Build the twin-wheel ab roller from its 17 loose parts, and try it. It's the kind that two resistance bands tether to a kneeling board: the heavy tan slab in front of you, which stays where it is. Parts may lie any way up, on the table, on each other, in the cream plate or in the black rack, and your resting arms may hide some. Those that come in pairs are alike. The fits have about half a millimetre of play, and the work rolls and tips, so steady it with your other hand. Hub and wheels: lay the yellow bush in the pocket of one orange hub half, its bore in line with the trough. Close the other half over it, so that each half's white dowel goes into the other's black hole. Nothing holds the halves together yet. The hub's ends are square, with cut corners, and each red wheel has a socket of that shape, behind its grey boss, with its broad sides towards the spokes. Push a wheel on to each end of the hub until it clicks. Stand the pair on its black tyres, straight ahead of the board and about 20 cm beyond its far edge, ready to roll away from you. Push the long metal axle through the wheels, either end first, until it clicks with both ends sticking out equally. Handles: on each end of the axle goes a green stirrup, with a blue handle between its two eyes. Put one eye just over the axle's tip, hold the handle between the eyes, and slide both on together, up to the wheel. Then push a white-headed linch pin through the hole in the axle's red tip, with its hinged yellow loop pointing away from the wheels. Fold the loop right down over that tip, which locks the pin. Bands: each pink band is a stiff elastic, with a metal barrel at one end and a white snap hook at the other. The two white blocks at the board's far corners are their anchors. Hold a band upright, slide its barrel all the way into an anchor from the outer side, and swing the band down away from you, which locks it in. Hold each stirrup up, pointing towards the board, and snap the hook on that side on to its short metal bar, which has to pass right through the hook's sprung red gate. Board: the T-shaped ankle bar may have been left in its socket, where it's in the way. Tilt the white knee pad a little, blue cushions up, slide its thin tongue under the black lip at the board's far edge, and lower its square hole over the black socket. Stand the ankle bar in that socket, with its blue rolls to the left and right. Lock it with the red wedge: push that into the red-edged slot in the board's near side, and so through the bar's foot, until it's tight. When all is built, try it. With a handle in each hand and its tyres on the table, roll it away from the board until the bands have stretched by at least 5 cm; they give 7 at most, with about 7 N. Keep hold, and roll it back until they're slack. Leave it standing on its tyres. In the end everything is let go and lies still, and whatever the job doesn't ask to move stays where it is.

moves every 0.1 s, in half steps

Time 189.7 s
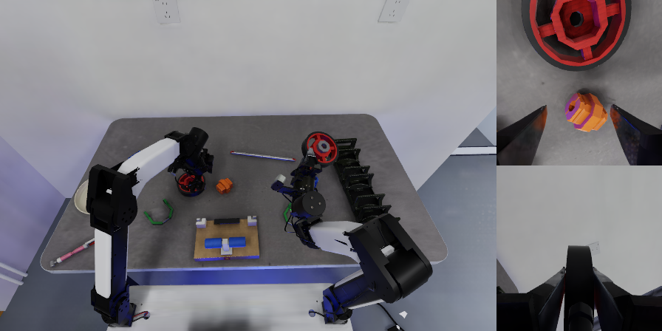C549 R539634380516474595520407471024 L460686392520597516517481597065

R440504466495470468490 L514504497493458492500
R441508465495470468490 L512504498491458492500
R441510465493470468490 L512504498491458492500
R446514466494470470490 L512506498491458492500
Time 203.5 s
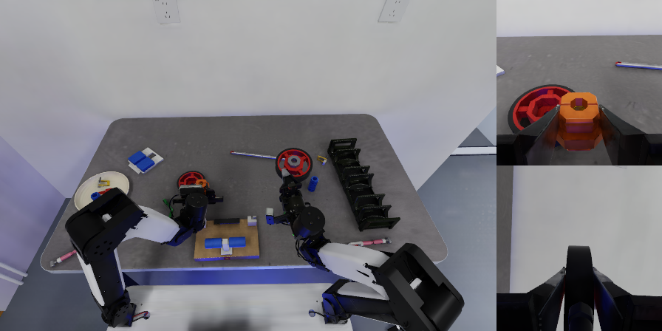C549 R521645370478489597490401487024 L454686385494530595600503505038

R499496498 L502482506507502496490
R499496498 L501480504507500496490
R499494498 L501482504505500496490
R499496498 L501482504505500496490
L501482504505500496490
L501482504505500496490
L501482504505500496490
L501482504505500496490
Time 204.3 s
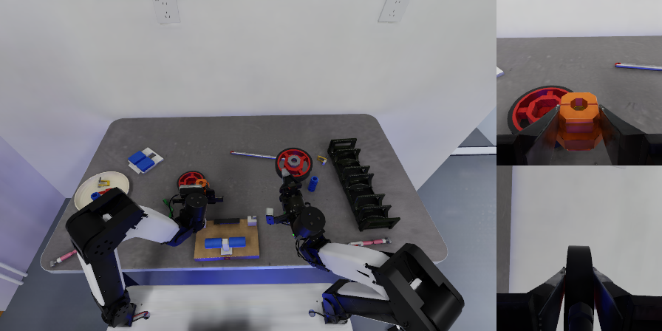C549 R521644369478488597491401486024 L454685386495529596600503505038

L501486504505500496490
L501488504
L501492502
L501494502
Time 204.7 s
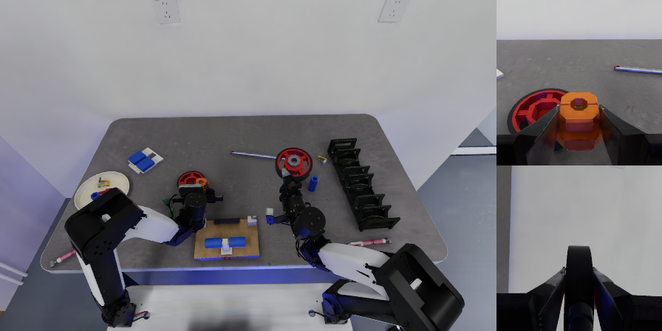C549 R521644369478488597491401486024 L454684386495528596600502505038

L501494502
L501494502
L503494501
L503494501
L501496502
L501496502
L503496501
L503496501
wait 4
L491498510
L481500519
L466502531
L463506534
